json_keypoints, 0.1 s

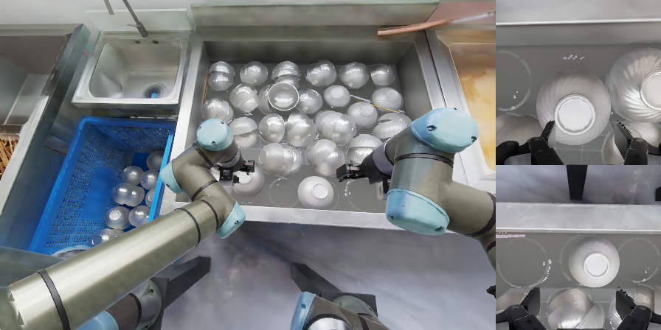R 415 -330 126, -1 0 -100, 0 100 0, 84. L 454 41 20, 1 -8 -100, 1 100 -8, 67. Camera 250 -44 726, 31 7 -95, 6 -100 -5
{"right": {"points": [415.6, -330.6, 246.3, 414.6, -382.3, 126.2, 415.0, -278.6, 126.4]}, "left": {"points": [452.7, 50.9, 139.8, 454.3, 84.2, 16.6, 453.7, -2.7, 23.9]}}

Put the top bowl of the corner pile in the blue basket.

{"right": {"points": [415.7, -330.5, 246.2, 414.6, -382.2, 126.2, 415.0, -278.5, 126.3]}, "left": {"points": [452.3, 45.6, 122.2, 454.4, 85.0, -3.3, 453.7, -21.9, 9.3]}}
